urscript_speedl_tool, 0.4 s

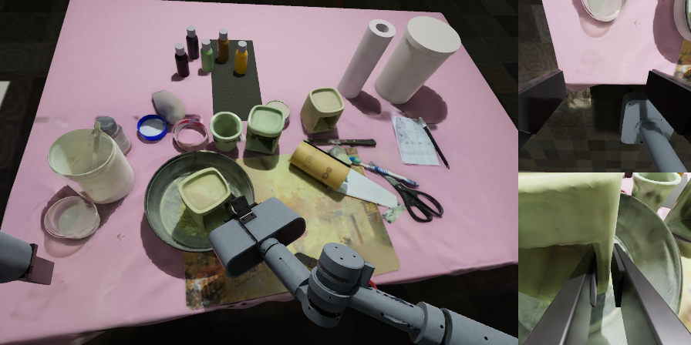R -8 563 223, -44 56 70, 84 0 54, 12. L -289 421 45, -3 100 1, 99 3 13, 87. Camera 615, 10 88 46, 99 -11 0

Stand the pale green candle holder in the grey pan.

speedl(in_tool([-0.006, 0.000, 0.005, 0.00, 0.00, 0.00]), a=5) # right
rq_move(255) # right
speedl(in_tool([0.000, 0.000, 0.000, 0.00, 0.00, 0.00]), a=5) # left
rq_move(1) # left
